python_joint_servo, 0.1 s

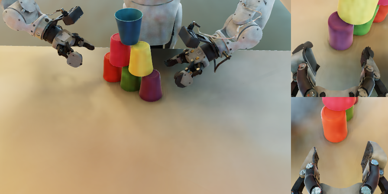R joints -115 -18 75 -106 -72 -33 -22, 234 -208 79, 25 85 -46, 96 -28 2, 87. L joints 82 -50 -55 -98 72 -40 -5, 324 74 78, 24 -85 -47, -96 -27 0, 85. Camera 959 -10 595, -71 0 -70, 0 100 1
right.servo_j([-2.009, -0.316, 1.300, -1.843, -1.261, -0.577, -0.376])
right.gripper.move(0.087)
left.servo_j([1.436, -0.870, -0.966, -1.703, 1.256, -0.699, -0.081])
left.gripper.move(0.085)

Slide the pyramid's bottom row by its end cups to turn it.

right.servo_j([-2.185, -0.288, 1.317, -1.938, -1.160, -0.346, -0.328])
left.servo_j([1.431, -0.863, -0.933, -1.697, 1.255, -0.657, -0.067])
left.gripper.move(0.084)
